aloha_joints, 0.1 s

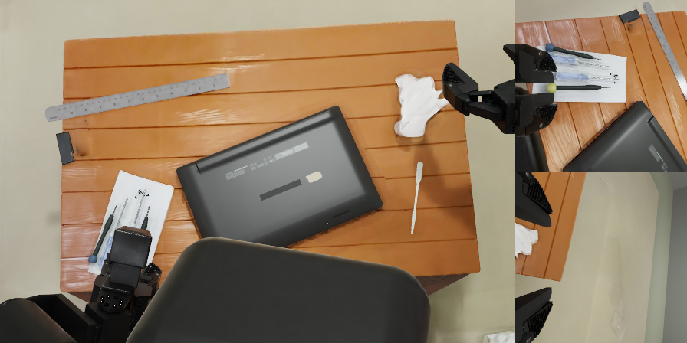R joints 8 -12 -16 -117 3 47 35, 490 -328 183, 80 22 -56, 27 -96 0, 82. L joints 29 46 -24 -130 54 46 46, 207 212 43, 44 2 -90, -25 -96 -14, 14. Camera 109 18 1106, 23 -1 -97, -5 -100 0
[0.500, 0.803, -0.418, -2.277, 0.935, 0.795, 0.808, 0.17, 0.132, -0.213, -0.275, -2.042, 0.059, 0.824, 0.606, 1.00]

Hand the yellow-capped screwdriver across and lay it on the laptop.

[0.509, 0.809, -0.405, -2.298, 0.948, 0.804, 0.818, 0.00, 0.132, -0.213, -0.275, -2.042, 0.059, 0.824, 0.606, 1.00]
